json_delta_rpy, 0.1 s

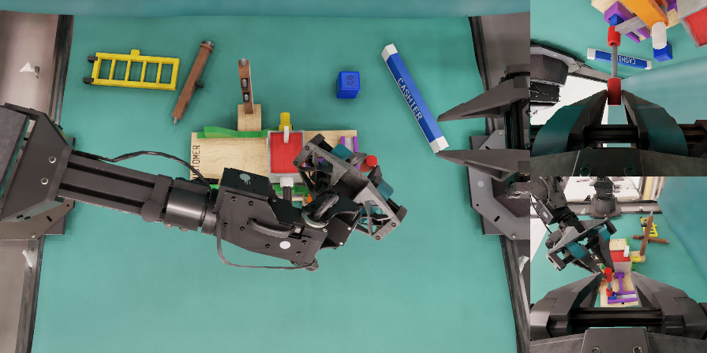R 16 -215 248, 8 93 -37, 100 -8 1, 36. L -1 -136 162, 52 -51 -69, 69 72 -1, 18. Camera -130 10 673, 22 0 -98, 0 -100 0

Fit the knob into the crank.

{"right": {"grip": 0.58}, "left": {"position": {"x": -0.2, "y": -0.2, "z": -0.6}, "grip": 0.00}}
